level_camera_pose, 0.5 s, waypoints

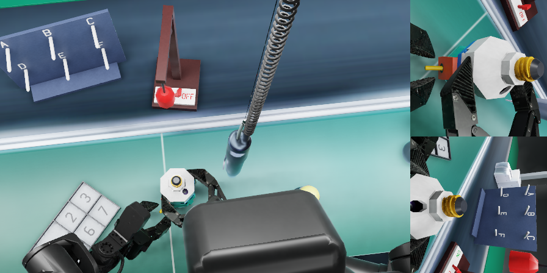R -78 1105 217, -68 34 65, 69 1 72, 80. L -111 1166 153, 43 74 52, 76 0 -64, 31. Camera 1217, 0 96 29, 100 0 0
R480776304432534565569501572080 L472791288543574552576500436031

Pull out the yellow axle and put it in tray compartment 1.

R480776304432534565569501572066 L473792289543574552577501436000
